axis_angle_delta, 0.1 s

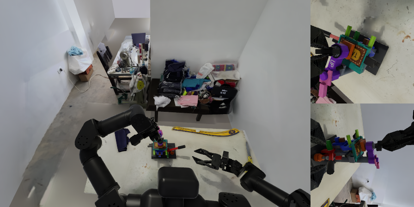R 345 -170 169, 37 89 -28, 92 -39 -1, 38. L 399 63 248, 20 -31 -93, 87 50 2, 10. Camera -62 75 1182, 63 3 -77, 7 -100 1

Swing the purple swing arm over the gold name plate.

right position: 0.0 0.0 0.0; rotation: 0.07 -0.79 -0.61 0.1
left position: 0.0 -0.1 -0.1; rotation: -0.03 0.02 -1.00 16.2; gripper: 0.0
